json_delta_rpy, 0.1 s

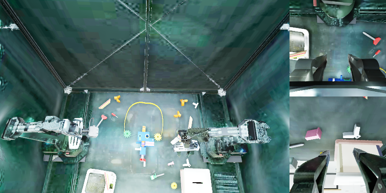R -65 -238 97, -40 0 -92, 8 -100 -3, 37. L 1 336 276, 1 -8 -100, 100 2 1, 40. Camera -226 20 1231, 44 -2 -90, 1 -100 2

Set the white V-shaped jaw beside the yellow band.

{"right": {"position": {"x": -0.4, "y": -3.0, "z": -1.1}, "rotation": {"roll": 0.0, "pitch": -0.2, "yaw": 0.2}, "grip": 0.73}, "left": {"grip": 0.78}}
